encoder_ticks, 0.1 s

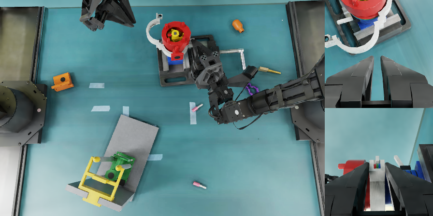R joints 6 27 37 79 -82 65, 165 -81 118, 95 32 -1, -1 0 -100, 17. L joints 45 2 18 -43 59 84, 199 88 183, -24 -60 -76, -93 36 0, 7. Camera -142 2 673, 23 2 -97, -1 -100 -2
2117,2360,2470,2943,1110,2786,17,2555,2071,2254,1559,2714,3008,7

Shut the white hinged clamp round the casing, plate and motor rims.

2111,2369,2472,2934,1104,2818,3,2555,2071,2254,1559,2714,3008,7
